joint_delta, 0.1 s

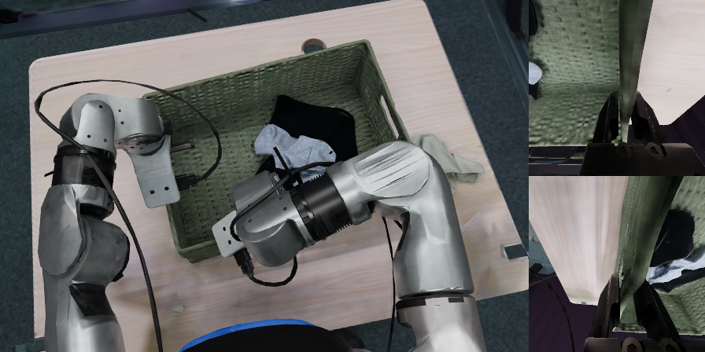R joints -92 -26 87 -21 27 91 56, 231 -71 92, 5 -26 -97, 98 19 -1, 12. L joints -88 25 -51 68 64 -73 -53, 380 104 91, 20 2 -98, -6 100 1, 10. Camera 83 -2 734, 33 -7 -94, -20 -98 0

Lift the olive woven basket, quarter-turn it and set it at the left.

R490495499493502498507488 L500506509496487498483490
